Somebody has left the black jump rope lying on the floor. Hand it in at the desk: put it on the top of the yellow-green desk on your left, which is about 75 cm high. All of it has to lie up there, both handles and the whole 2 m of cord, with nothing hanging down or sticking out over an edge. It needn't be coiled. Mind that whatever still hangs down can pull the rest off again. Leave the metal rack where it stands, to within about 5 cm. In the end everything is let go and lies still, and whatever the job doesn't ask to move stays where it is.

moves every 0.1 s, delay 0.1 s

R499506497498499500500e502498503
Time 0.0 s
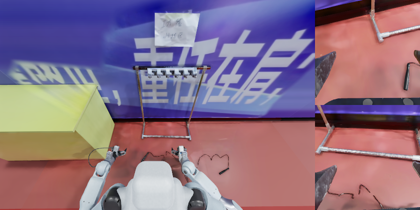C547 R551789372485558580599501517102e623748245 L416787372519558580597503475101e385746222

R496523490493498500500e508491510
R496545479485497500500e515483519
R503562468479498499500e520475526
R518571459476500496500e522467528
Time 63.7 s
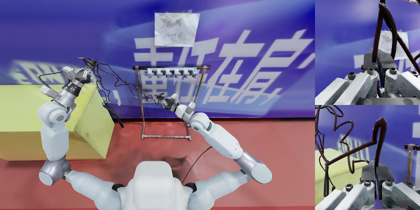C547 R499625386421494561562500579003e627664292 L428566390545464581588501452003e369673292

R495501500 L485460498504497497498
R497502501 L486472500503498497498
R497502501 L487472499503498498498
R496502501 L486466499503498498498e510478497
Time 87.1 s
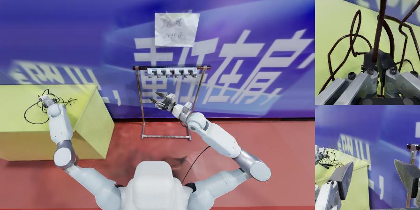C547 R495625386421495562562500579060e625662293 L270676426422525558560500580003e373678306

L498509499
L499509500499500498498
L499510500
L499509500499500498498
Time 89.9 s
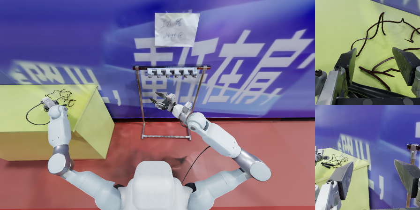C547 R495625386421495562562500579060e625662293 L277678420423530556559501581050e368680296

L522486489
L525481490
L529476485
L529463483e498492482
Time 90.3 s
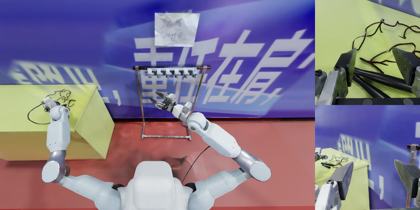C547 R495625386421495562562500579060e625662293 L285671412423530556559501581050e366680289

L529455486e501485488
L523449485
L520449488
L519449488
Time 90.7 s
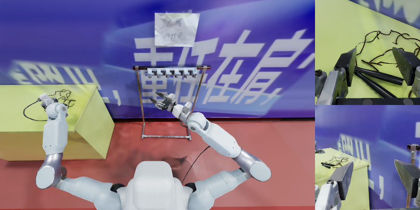C547 R495625386421495562562500579060e625662293 L295654407423530557560501580050e367673284

L518448486
L514448482
L512449480
L505469486
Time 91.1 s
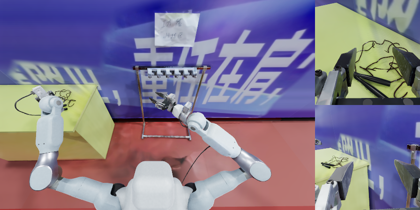C547 R495625386421495562562500579060e625662293 L304634402424530558561500579050e371660281

L497488492
L495503497
L498501499
hold
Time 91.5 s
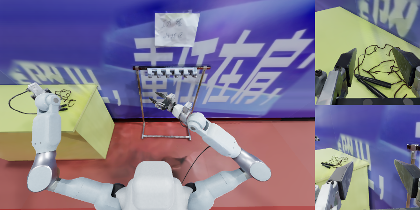C547 R495625386421495562562500579060e625662293 L303631401423529557560500580050e374655280

hold
hold
hold
hold
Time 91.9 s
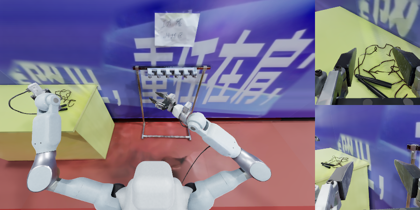C547 R495625386421495562562500579060e625662293 L303631400423529557560501580050e374655280

hold
hold
hold
hold
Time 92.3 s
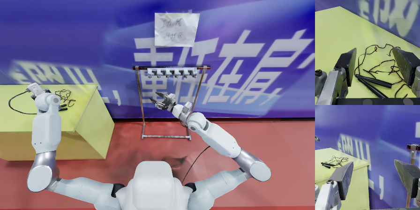C547 R495625386421495562562500579060e625662293 L303631400423529557560501580050e374655280

hold
hold
hold
hold
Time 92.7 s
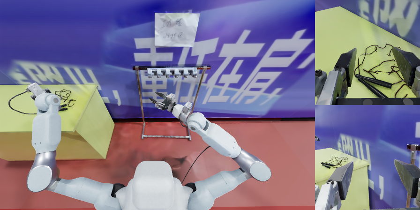C547 R495625386421495562562500579060e625662293 L303631400423529557560500580050e374655280

done
